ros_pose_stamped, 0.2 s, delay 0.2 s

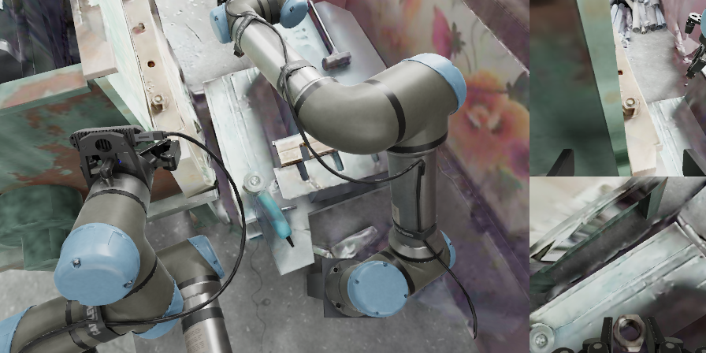R 714 57 156, -1 30 -95, 96 -25 -9, 30. L 264 210 413, 80 19 -57, 16 -98 -9, 88. Camera 13 -16 911, 34 -1 -94, 0 -100 2
right_pose: {position: {x: 0.7136, y: 0.0566, z: 0.1557}, orientation: {x: -0.786, y: -0.599, z: -0.087, w: 0.123}}
right_gripper: {position: 0.0300}
left_pose: {position: {x: 0.2642, y: 0.2100, z: 0.4130}, orientation: {x: -0.884, y: -0.051, z: -0.458, w: 0.079}}
left_gripper: {position: 0.0876}

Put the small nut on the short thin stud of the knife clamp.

right_pose: {position: {x: 0.6889, y: 0.2282, z: 0.2874}, orientation: {x: -0.653, y: -0.658, z: -0.246, w: 0.283}}
right_gripper: {position: 0.0000}
left_pose: {position: {x: 0.2642, y: 0.2099, z: 0.4131}, orientation: {x: -0.884, y: -0.051, z: -0.458, w: 0.079}}
